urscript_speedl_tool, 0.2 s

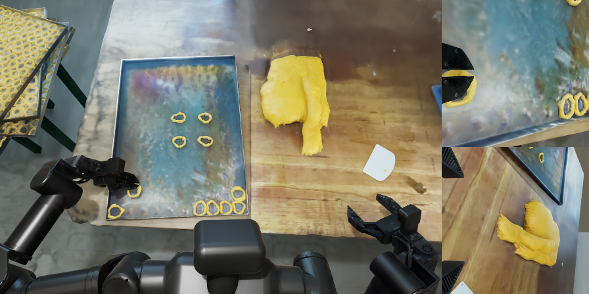R 463 973 210, -29 58 76, 94 1 35, 103. L -311 1112 297, 51 86 -1, -1 0 -100, 8. Camera 1165, 1 93 37, 100 -1 0

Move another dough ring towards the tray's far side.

speedl(in_tool([0.000, 0.000, 0.000, 0.00, 0.00, 0.00]), a=5) # right
rq_move(0) # right
speedl(in_tool([0.025, -0.263, 0.011, 0.27, 0.01, -0.44]), a=5) # left
rq_move(237) # left
